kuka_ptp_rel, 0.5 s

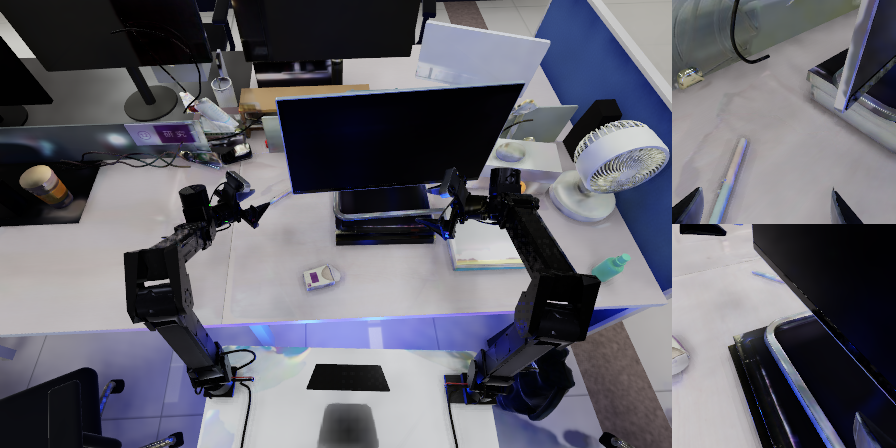R joints -5 94 71 -33 -63 -54, 386 -183 214, 31 87 -38, 94 -34 0, 87. L joints 10 98 53 16 49 22, 449 253 140, 69 -64 -35, -67 -74 5, 63. Camera -129 20 957, 52 2 -85, 3 -100 -1

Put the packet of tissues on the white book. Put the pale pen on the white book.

R: PTP_REL {A1 12.21, A2 6.58, A3 8.98, A4 -7.54, A5 10.78, A6 -2.47}
R: GRIP(87.8)
L: PTP_REL {A1 2.37, A2 4.42, A3 4.72, A4 -7.75, A5 2.25, A6 6.93}
L: GRIP(57.4)
